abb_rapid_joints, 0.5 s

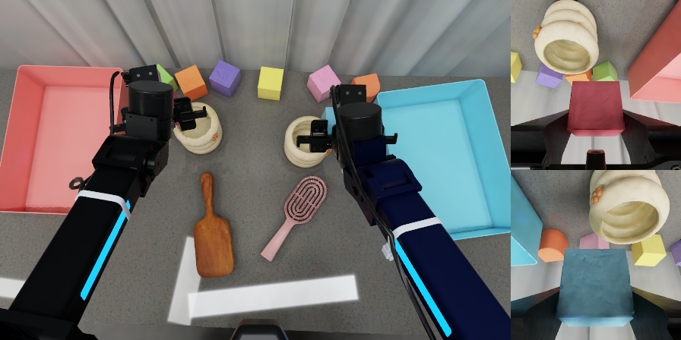R joints 14 121 90 -19 11 9, 537 -141 188, 63 1 -78, -1 100 0, 49. L joints -9 127 98 -22 -14 -15, 567 201 189, 62 14 -77, -20 98 2, 50. Camera 308 6 855, 20 2 -98, 2 -100 -2
T_ROB_R: MoveAbsJ [14.0,120.9,89.8,-19.2,11.3,9.1], vmax, fine, tool0;
T_ROB_R: g_MoveTo 49.0;
T_ROB_L: MoveAbsJ [-9.4,127.1,97.8,-22.2,-13.8,-15.2], vmax, fine, tool0;
T_ROB_L: g_MoveTo 50.2;

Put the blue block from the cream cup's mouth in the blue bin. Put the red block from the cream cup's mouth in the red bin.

T_ROB_R: MoveAbsJ [9.1,120.1,89.0,-18.6,7.2,4.2], vmax, fine, tool0;
T_ROB_R: g_MoveTo 30.4;
T_ROB_L: MoveAbsJ [-5.4,126.5,96.8,-21.5,-12.1,-12.7], vmax, fine, tool0;
T_ROB_L: g_MoveTo 29.8;
